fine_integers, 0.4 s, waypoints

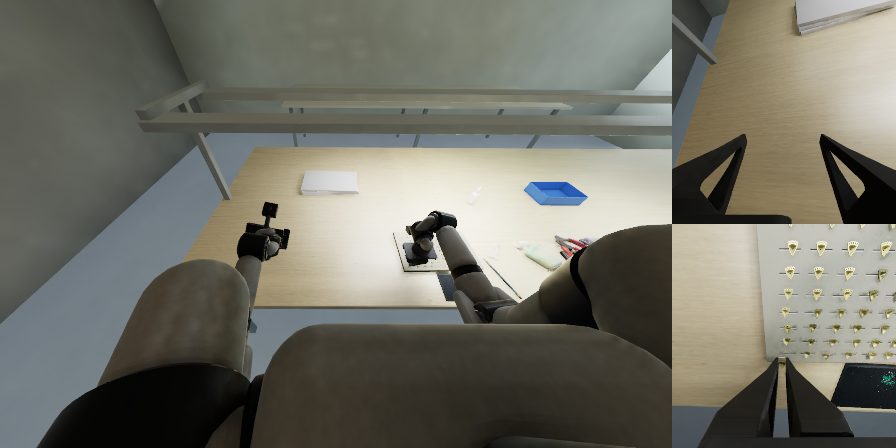R 481 -224 42, 7 1 -100, 3 -100 -1, 8. L 535 292 144, 74 13 -66, -3 -98 -22, 89. Base. Camera 64 63 679, 70 0 -72, 0 -100 1
48106,-22447,4175,-31262,-482,-1036,837,53451,29234,14367,-26921,1738,-11966,8937,0,0,0

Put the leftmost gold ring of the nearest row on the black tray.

42642,-35583,4926,-31418,-536,-1279,597,53455,29251,14379,-26937,1742,-11962,8929,-11,0,0
